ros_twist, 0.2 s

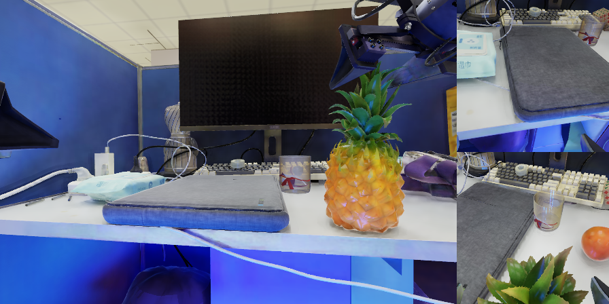R 310 -211 204, 89 26 -38, 28 -96 0, 88. L 238 212 118, 88 -40 -25, -38 -91 13, 88. Camera -34 -21 115, 100 0 -2, 0 -100 -1

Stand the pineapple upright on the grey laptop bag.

right_twist: {linear: {x: 0.022, y: 0.011, z: -0.111}, angular: {x: 0.00, y: 0.00, z: 0.00}}
right_gripper: {position: 0.088}
left_twist: {linear: {x: 0.000, y: 0.000, z: 0.000}, angular: {x: 0.00, y: 0.00, z: 0.00}}
left_gripper: {position: 0.088}
